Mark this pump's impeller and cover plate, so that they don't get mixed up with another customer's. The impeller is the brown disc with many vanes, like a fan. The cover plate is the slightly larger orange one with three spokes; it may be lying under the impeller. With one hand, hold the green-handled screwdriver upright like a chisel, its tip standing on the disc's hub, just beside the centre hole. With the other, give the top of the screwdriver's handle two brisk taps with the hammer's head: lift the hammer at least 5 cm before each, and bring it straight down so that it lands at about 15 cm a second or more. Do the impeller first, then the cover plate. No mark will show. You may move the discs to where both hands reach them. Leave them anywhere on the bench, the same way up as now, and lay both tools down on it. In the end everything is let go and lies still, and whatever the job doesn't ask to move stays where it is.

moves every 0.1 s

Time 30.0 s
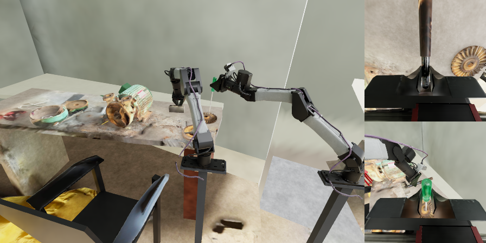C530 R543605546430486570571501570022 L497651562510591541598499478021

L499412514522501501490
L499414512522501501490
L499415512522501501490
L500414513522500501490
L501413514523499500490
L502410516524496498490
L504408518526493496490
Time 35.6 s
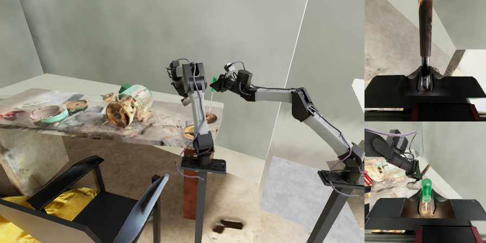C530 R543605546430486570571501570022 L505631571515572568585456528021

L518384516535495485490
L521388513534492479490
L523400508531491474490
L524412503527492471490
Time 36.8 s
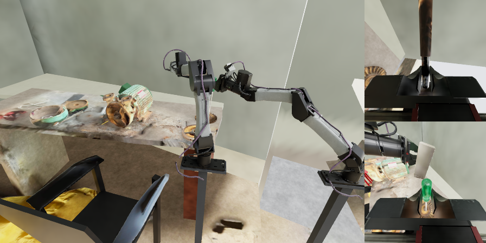C530 R543605546430486570571501570022 L520593569531527591520404521021

L515416480525502482490
L513421479524502485490
L511424480523501488490
L508428481523501491490
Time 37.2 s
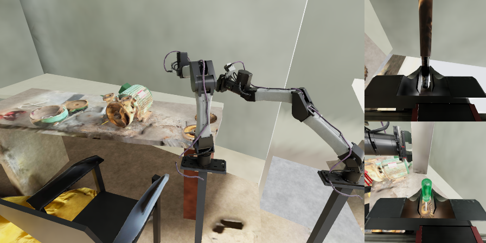C530 R543605546430486570571501570022 L523586567536518592503402518021

L506433484522500495490
L504438486522499498490
L502442487520498501490
L501445487520498502490
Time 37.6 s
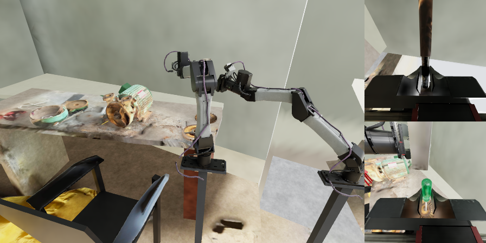C530 R543605546430486570571501570022 L523584566537514592498401516021

L501446487519498502490
L501446488519498502490
L501446488520498503490
L501446488520498503490
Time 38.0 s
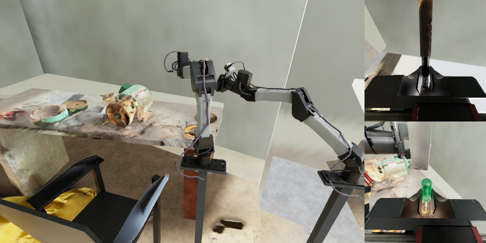C530 R543605546430486570571501570022 L524584566538514592498401516021

L501446488520497503490
L500446488520497503490
L500447488519497503490
L500447488519497503490
L500446488519497503490
L500447488519497503490
L500446488519497503490
L500446488519497503490
L500446488519497503490
L500447488519497503490
L500446488519497503490
L500449489519497503490
L499455491518497503490
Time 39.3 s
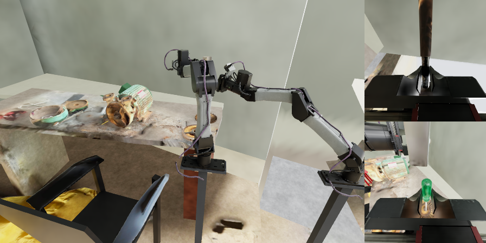C530 R543605546430486570571501570022 L524580564538511592498401512021

L499460493516497503490
L499463494515497502490
L499463494515497502490
L499463494515497502490
L499463494515497503490
L498464493515497503490
L498464494515497503490
L498464494514497503490
L498463494515497503490
L498464494515497503490
L498464494515497503490
L498463494515497503490
L498464494515497503490
L498463494515497503490
L498463494515497503490
L498463494515497503490
L498463494515497503490
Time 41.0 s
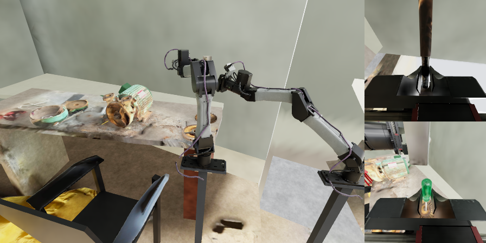C530 R543605546430486570571501570022 L524579564538510592498401511021

L498463494515497503490
L498465494514497503490
L498469495513498502490
L498476497510498502490
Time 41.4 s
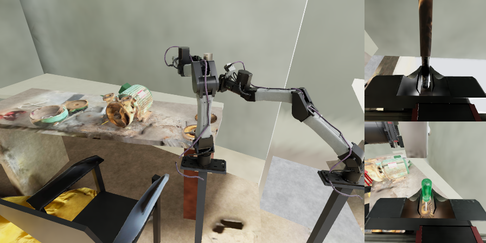C530 R543605546430486570571501570022 L525573562538503593500400504021

L497485500507498501490
L497492502505498500490
L497493502504498500490
L497492502504498501490
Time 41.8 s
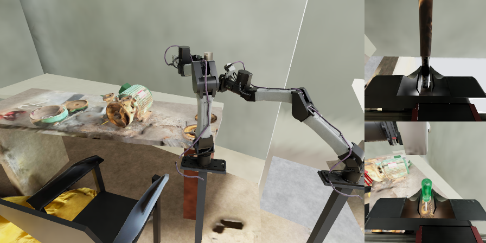C530 R543605546430486570571501570022 L525572562538502593500400503021

R501505500 L504496500505498501490
R501511501 L511500498505498501490
R501516501 L517503497504498501490
R502519502500500499490 L520503496505498501490
R502516502 L517499497506497501490
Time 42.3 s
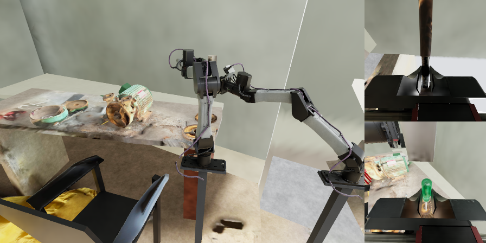C530 R543609546430488571571501570022 L532577560540505592499400505021

R502512502 L511495498507496502490
R502510501 L506492499508495502490
R501509501 L500488501509495502490
R501507500 L499489501509495502490
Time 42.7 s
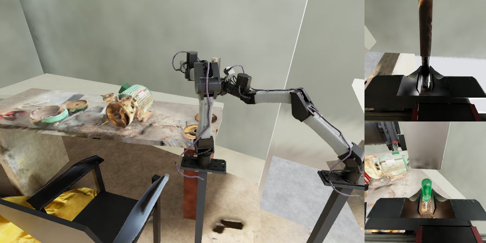C530 R544610546430488571571501570022 L536579559539505592499400506021

R500504500 L500489501508495502490
R501505500 L502490500508496502490
R501506500 L504490500508497502490
R501507500 L504489500508497502490
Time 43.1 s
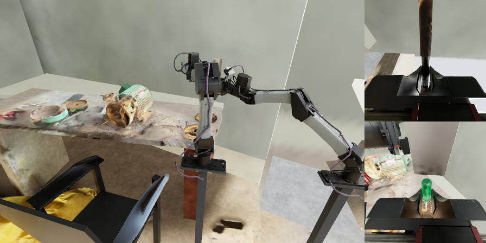C530 R544611546430488571571501570022 L538580559539505592499400506021

R501506500 L502489501508497502490
R501505500 L499487501508496502490
R501505500 L497486501509496502490
R501506500 L495485501509496502490
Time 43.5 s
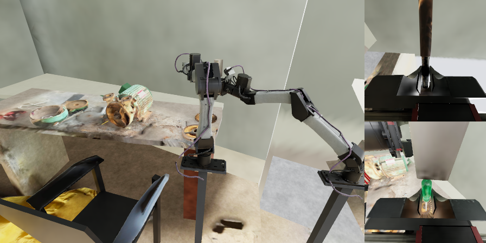C530 R544611546431487571571501570022 L539581558538506592499400506021

R500506500 L496485502509497502490
R500506500 L496484502509497502490
R500506500 L496485502508497502490
R501505500 L496485502508497502490
R500505500 L496485502508497502490
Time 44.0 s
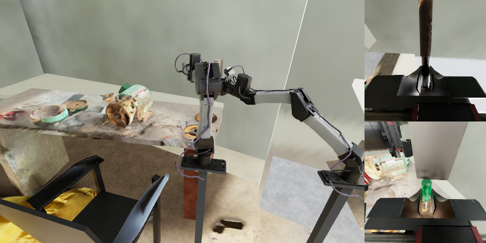C530 R544611546431487571571501570022 L539581558538505592499400506021

R500505500 L496485502508497502490
R500506500 L496485502508497502490
R500505500 L496485502508497502490
R500505500 L497486502508498502490
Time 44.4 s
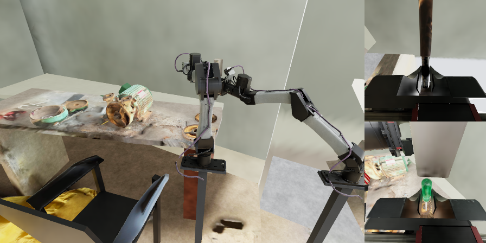C530 R544611546431487571571501570022 L539580559537504593500400504021

R500505500 L498487501507498502490
R500506500 L499490500505499501490
R500505500 L499493500504499501490
R500505500 L499495500503499501490
